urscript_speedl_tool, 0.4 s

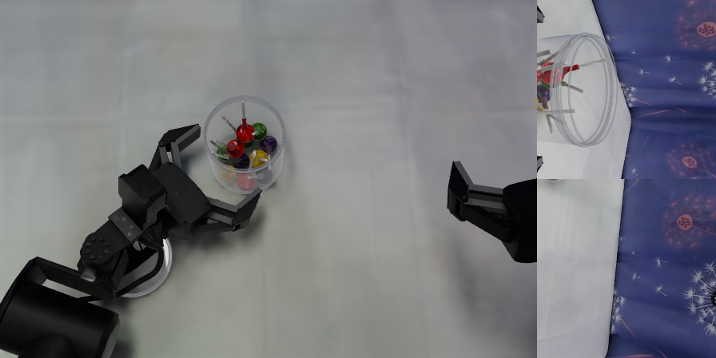R 234 624 215, -12 58 80, 98 -3 17, 107. L -40 803 275, 72 17 67, 68 0 -73, 107. Camera 862, 0 96 29, 100 0 0

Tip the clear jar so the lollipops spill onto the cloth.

speedl(in_tool([0.000, 0.000, 0.000, 0.00, 0.00, 0.00]), a=5) # right
rq_move(0) # right
speedl(in_tool([-0.006, -0.001, 0.055, 0.00, 0.00, 0.00]), a=5) # left
rq_move(0) # left
